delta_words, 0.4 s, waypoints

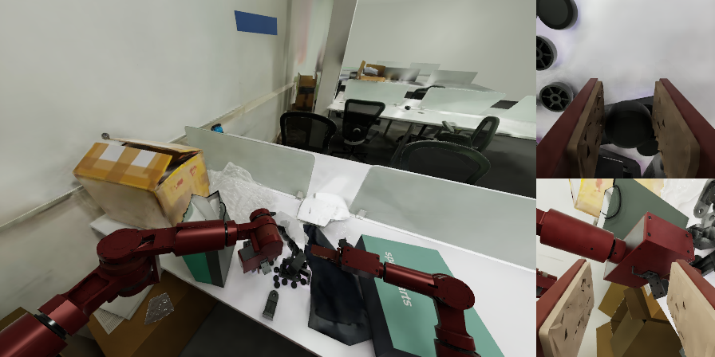R 150 463 252, -88 22 43, 36 89 29, 34. L -12 644 287, 0 100 0, -89 0 -46, 21. Base. Camera 703, 1 62 78, 100 -2 0

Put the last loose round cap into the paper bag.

R tipaway 0 close 1 L left 49 up 87 away 53 ccw 17 tipright 1 close 21 B500500500
